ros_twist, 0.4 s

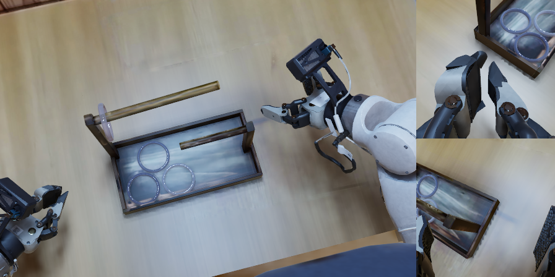R 482 -148 208, 61 54 -58, 51 -83 -23, 101. L 395 280 136, 61 -67 -41, -74 -67 0, 1. Camera 194 47 1024, 27 -6 -96, -20 -98 0

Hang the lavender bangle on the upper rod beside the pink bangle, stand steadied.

right_twist: {linear: {x: 0.003, y: 0.032, z: 0.001}, angular: {x: 0.04, y: 0.02, z: 0.04}}
right_gripper: {position: 0.100}
left_twist: {linear: {x: -0.009, y: -0.007, z: -0.013}, angular: {x: 0.00, y: 0.02, z: -0.08}}
left_gripper: {position: 0.001}
